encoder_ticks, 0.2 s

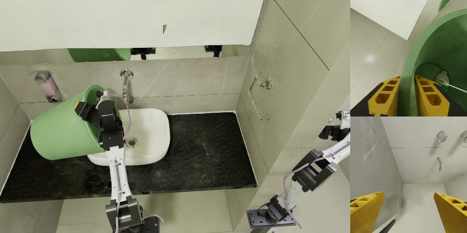R joints -64 92 95 -61 -49 -48, 274 -586 318, 84 2 -55, 0 -100 -3, 94. L joints 10 68 80 -13 -43 60, 315 484 488, 60 80 0, 40 -30 -87, 19. Camera -361 159 1172, 66 -4 -75, -7 -100 0
1317,3093,3131,1352,1489,1499,94,2167,2817,2959,1901,1564,2729,19

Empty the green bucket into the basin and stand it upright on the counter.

1317,3093,3131,1352,1489,1499,94,2187,2848,2824,2137,1691,2845,0
